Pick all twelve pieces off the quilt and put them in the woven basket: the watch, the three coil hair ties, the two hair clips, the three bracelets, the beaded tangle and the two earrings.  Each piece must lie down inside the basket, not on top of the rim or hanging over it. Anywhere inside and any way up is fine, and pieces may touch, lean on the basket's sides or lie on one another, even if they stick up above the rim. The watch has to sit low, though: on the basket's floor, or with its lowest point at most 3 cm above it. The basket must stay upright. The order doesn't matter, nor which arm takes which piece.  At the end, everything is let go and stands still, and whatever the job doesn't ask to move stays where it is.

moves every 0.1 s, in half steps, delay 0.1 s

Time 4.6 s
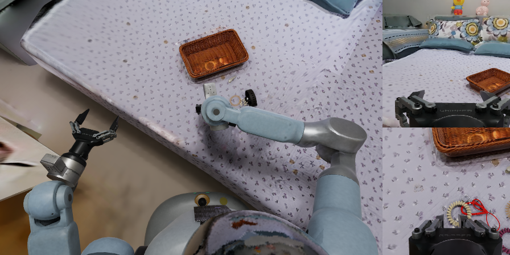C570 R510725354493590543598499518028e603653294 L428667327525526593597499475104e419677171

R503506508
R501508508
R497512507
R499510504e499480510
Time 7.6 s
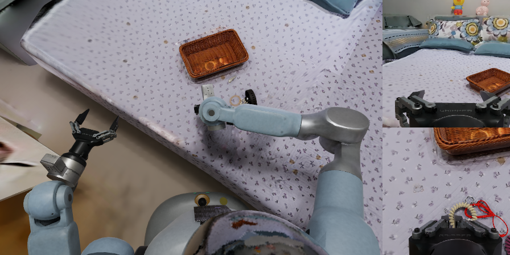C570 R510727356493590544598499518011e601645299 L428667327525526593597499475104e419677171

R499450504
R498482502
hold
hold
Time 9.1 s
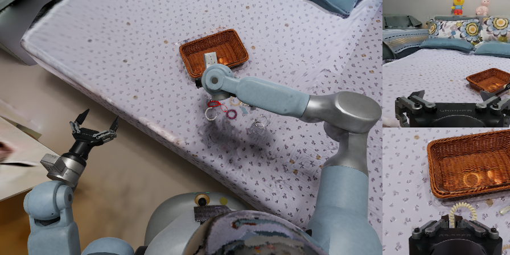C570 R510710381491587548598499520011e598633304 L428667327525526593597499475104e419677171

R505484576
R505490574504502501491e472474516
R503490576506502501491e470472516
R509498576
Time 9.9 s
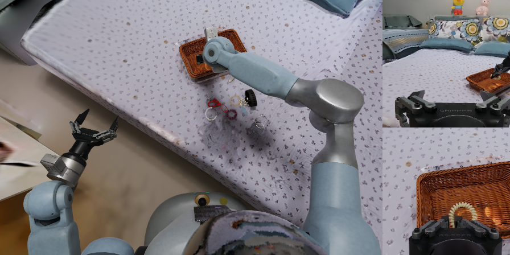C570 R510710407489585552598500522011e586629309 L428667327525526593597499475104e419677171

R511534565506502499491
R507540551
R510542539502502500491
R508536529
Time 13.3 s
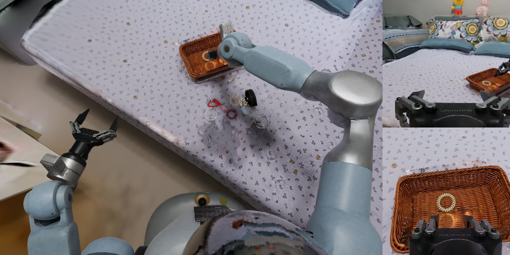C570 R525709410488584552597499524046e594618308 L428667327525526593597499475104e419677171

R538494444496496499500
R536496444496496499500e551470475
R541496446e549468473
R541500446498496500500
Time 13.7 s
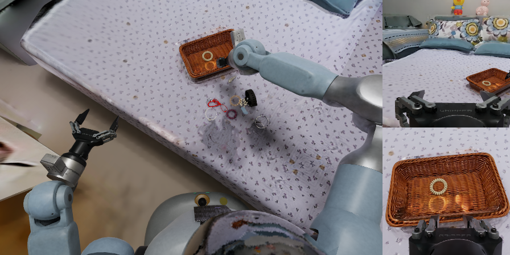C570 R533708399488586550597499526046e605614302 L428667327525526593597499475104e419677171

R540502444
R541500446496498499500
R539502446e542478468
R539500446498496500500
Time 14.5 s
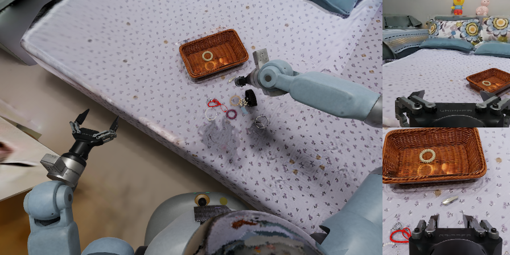C570 R551710378487588546596499529046e624608288 L428667327525526593597499475104e419677171

R535502450e531478463
R531500459498498498500
R525500466
R514498482
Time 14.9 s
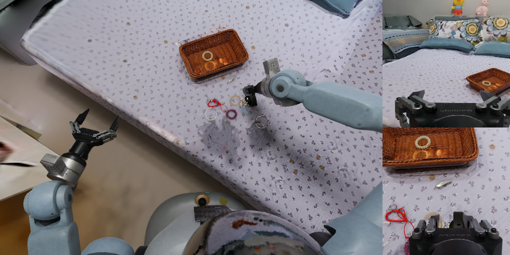C570 R559711369488589544595499530046e630605281 L428667327525526593597499475104e419677171

R510500484
R512498484e507480489
R514500482498498500500e505476489
R512498488
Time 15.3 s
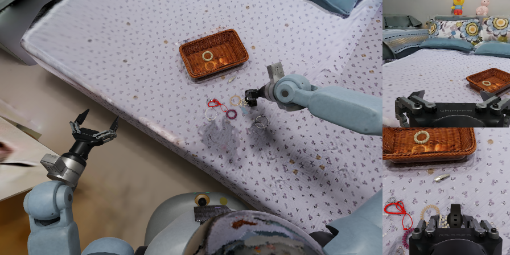C570 R561712365487589543595499531046e632604278 L428667327525526593597499475104e419677171

R511498490
R510500488
R508498487e503482492
R507498489e499478494
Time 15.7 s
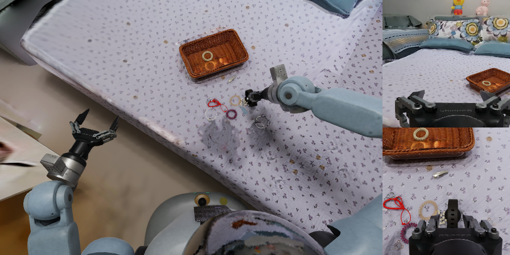C570 R564712362487590542595499531046e633602276 L428667327525526593597499475104e419677171

R503498495
hold
hold
R498496500
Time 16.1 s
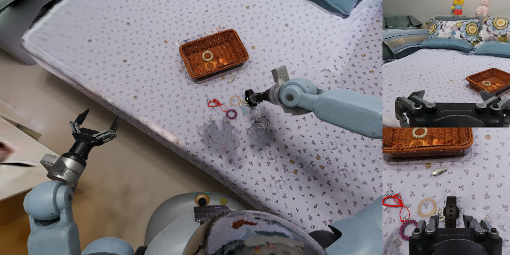C570 R565712362487590542595499531046e633600275 L428667327525526593597499475104e419677171

hold
hold
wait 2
R499506504
R497514510
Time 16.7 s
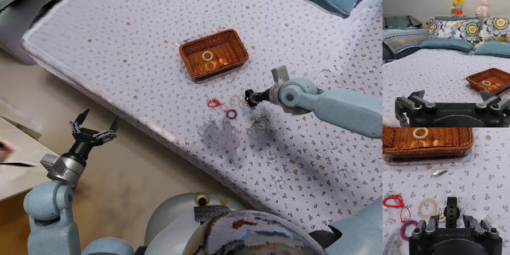C570 R564712362487589543595499531046e633600276 L428667327525526593597499475104e419677171

R498520516
R501520518
R502520514e481492521
R500520512e481490521
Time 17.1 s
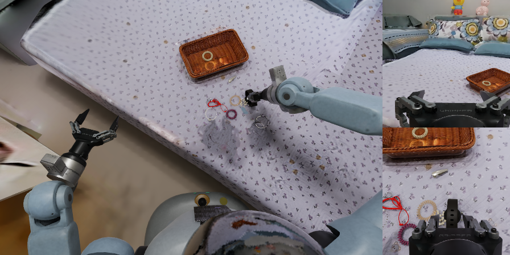C570 R563716364486589542595500531046e631601279 L428667327525526593597499475104e419677171

R503520510
R503522508
R504518501500500498460
R502508500500500500460
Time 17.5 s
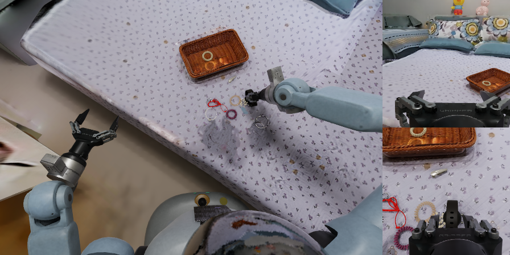C570 R563719365487590542595499531034e629600282 L428667327525526593597499475104e419677171

R500500502500500500466
R502500502500500500479
R502500502500500500480
R502500502500500500480
R502486502
R502470502
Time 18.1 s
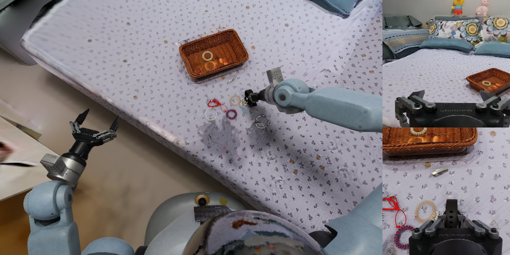C570 R563719365487590542595499532021e629600281 L428667327525526593597499475104e419677171

R503446504
R501430504
R499450506
R499482504e498486498
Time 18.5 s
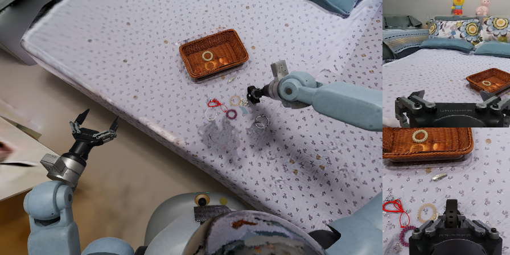C570 R563708366486589543595499532021e630597278 L428667327525526593597499475104e419677171

R502500500e494492503
hold
hold
hold
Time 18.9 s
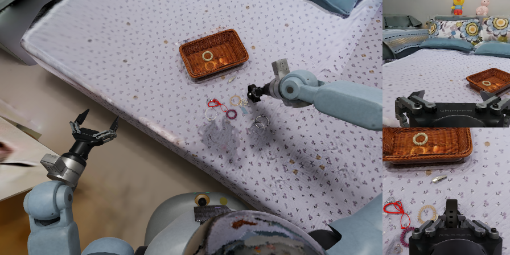C570 R564708366487590542595499532021e630595279 L428667327525526593597499475104e419677171

hold
R490488526
R481476551
R479466568504502499490
R485470567
R483474563504500499490
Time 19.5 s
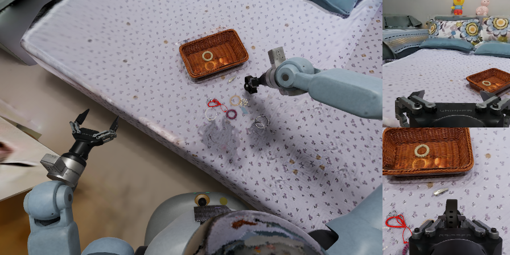C570 R560703375487589543595499531021e625593284 L428667327525526593597499475104e419677171

R483474567e458480532
R483478565e452478535
R488478570504502499490
R488480572
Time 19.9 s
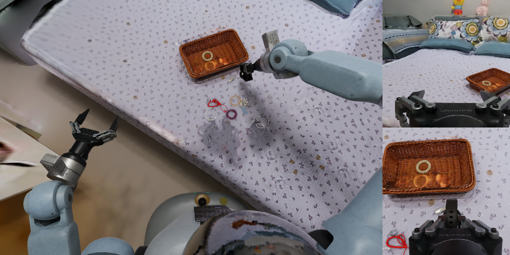C570 R554698390486588545595499532021e615590292 L428667327525526593597499475104e419677171

R484486569
R482490569502502502490
R482494571e442498535
R486502571504502499490e436500535
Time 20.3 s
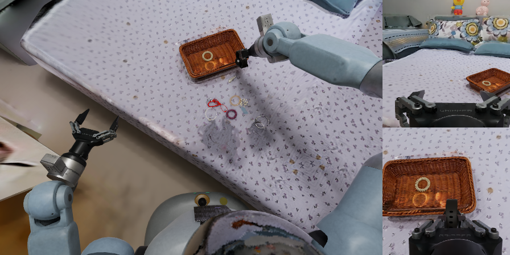C570 R550696401485588545595500532021e607591298 L428667327525526593597499475104e419677171

R488502572
R490516568
R489526566502502500490
R488540560
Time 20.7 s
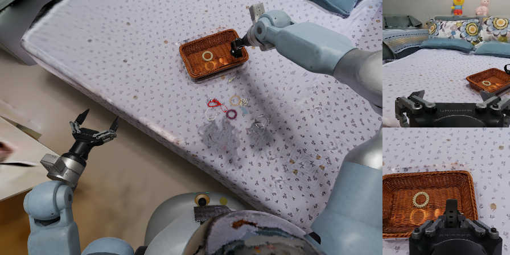C570 R545698415485587547595499532021e594594305 L428667327525526593597499475104e419677171

R494548553504502499490
R496552541e452542521
R498548529e460536516
R503538524
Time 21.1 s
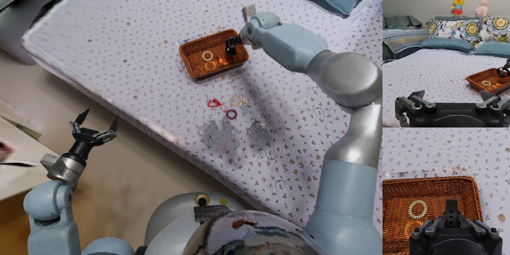C570 R542708424485586548595499532021e584604310 L428667327525526593597499475104e419677171

R506522515
R505520509502502500490
R503522510
R501526506
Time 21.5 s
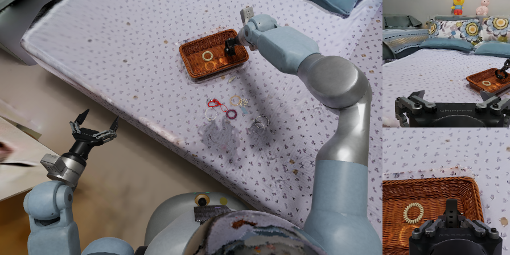C570 R542712427485586549595499531021e580609311 L428667327525526593597499475104e419677171

R501520506
R503516506
R503516506
R501516506
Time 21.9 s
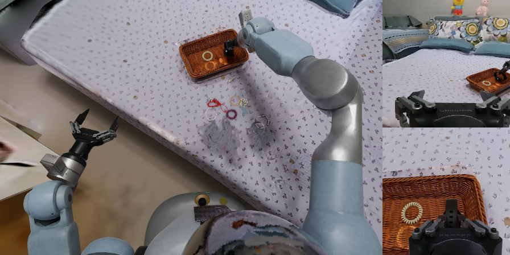C570 R541715428485586549595499531021e578612312 L428667327525526593597499475104e419677171

R503516506
R505510503502500500522
R504506501502500500522
R504504499500500500519
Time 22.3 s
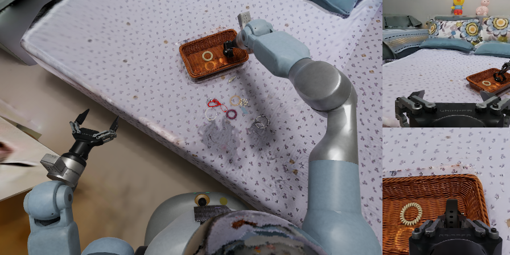C570 R541717429485585550595499531037e577614312 L428667327525526593597499475104e419677171

R506502499500500500506
R506502499
R506504499
R504502499
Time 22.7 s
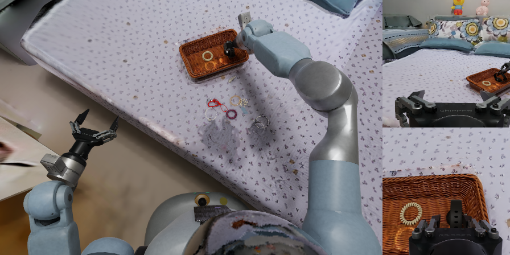C570 R541717429484585550595499531042e578613312 L428667327525526593597499475104e419677171

R504502499
R504502499
R504502499
R504502499
R504502499
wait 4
R505480481498498498500
R508460460498496498500
R507452451498494500500
R501462439498492500500
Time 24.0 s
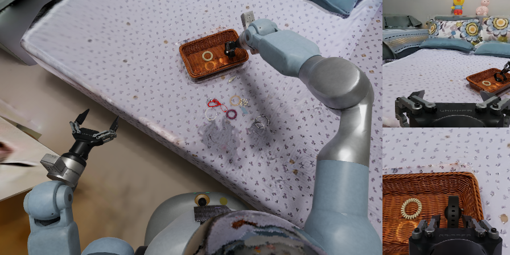C570 R544712424485586549595498532042e584607310 L428667327525526593597499475104e419677171

R502478431498492500490
R504484429496492501490
R508496426496494499493
R508500428498494498500
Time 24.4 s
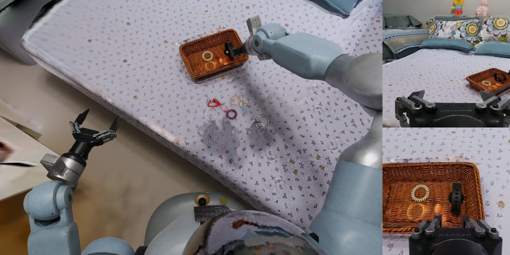C570 R546708411483586547593499536034e595597305 L428667327525526593597499475104e419677171

R506508426498492498500
R508510428498492500500
R508514428496492501500
R510516428496494499500e531482475
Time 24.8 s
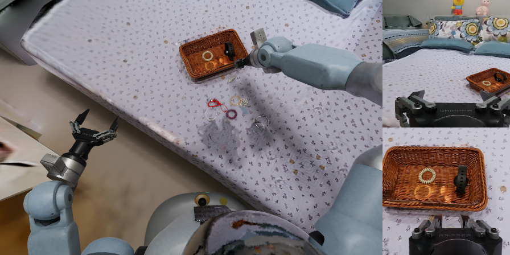C570 R548709397481587546591498541033e604592300 L428667327525526593597499475104e419677171

R506516430498494498500
R508518430498494500500
R510520430496494501500
R510520432496494499500
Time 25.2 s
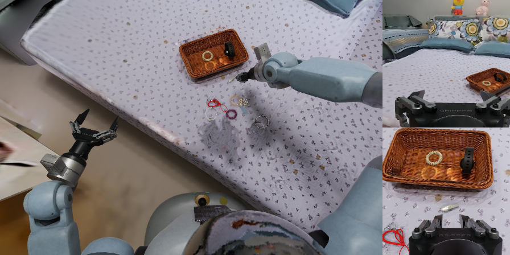C570 R551713382480588543589499545033e611590294 L428667327525526593597499475104e419677171

R509520434498494498500
R510520432498494500500
R510522430498494500500e542512470
R510520432498494498500e542516470
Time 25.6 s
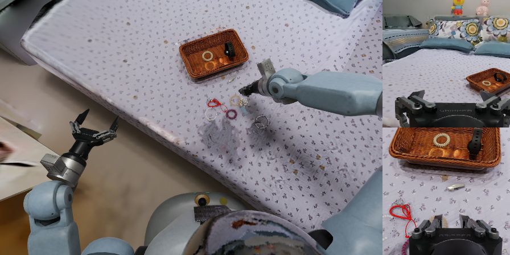C570 R554717371479588542588498548033e617590290 L428667327525526593597499475104e419677171

R500512456
R499512462498496500500
R506512461
R508514456498496500500
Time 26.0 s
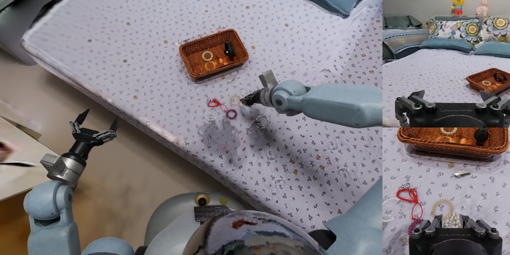C570 R555720361478589540586498551033e622591286 L428667327525526593597499475104e419677171

R503506475
R502504484
R501504482
R503506479498498498500
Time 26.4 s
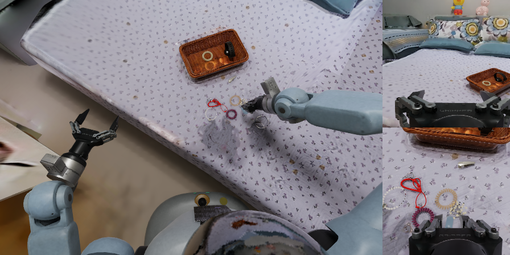C570 R556721356477589539585499552033e625592283 L428667327525526593597499475104e419677171

R504504483
R502502488e514510488
R502504486e516512488
R500506484498498502500
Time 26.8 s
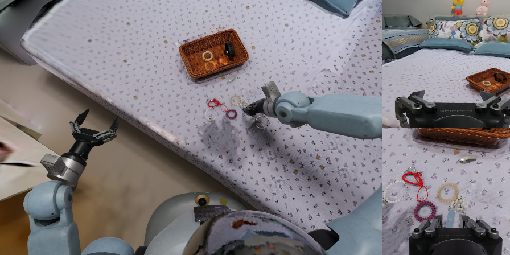C570 R557722352478590539585499553033e627593281 L428667327525526593597499475104e419677171

R500504486
R503504492
hold
hold
